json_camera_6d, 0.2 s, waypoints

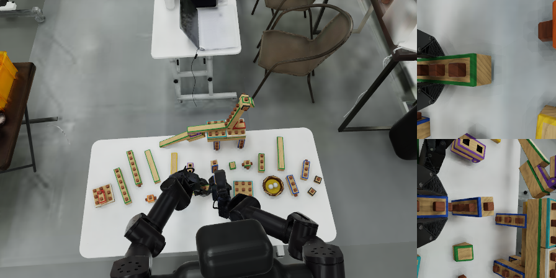R 40 192 1472, -10 -32 94, 99 -13 6, 31. L -8 247 1494, 49 32 81, -15 -88 44, 32. Camera 1464, -1 -45 -89
{"right": {"position": [0.040, 0.192, 1.472], "rotation": [-0.105, -0.939, -0.329, 0.989, -0.134, 0.064], "gripper": 0.031}, "left": {"position": [-0.008, 0.247, 1.494], "rotation": [-0.857, 0.342, 0.386, -0.155, -0.884, 0.440], "gripper": 0.032}}

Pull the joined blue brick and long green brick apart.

{"right": {"position": [0.044, 0.205, 1.476], "rotation": [-0.113, -0.944, -0.311, 0.989, -0.138, 0.059], "gripper": 0.046}, "left": {"position": [-0.008, 0.248, 1.494], "rotation": [-0.855, 0.343, 0.388, -0.154, -0.884, 0.441], "gripper": 0.048}}
